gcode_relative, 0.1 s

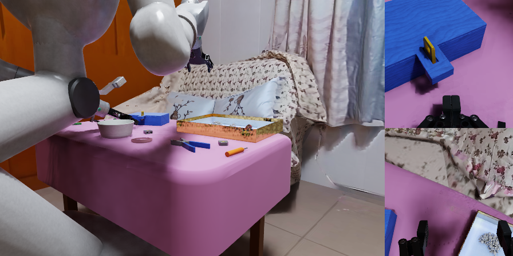R 460 -218 231, 80 15 -58, 16 -99 -3, 69. L 367 19 22, 82 -38 -43, -42 -91 0, 0. Camera -518 -566 180, 92 35 -17, 36 -93 -1

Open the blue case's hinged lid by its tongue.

T2 G91 G1 X0.3 Y0.2 Z0.2
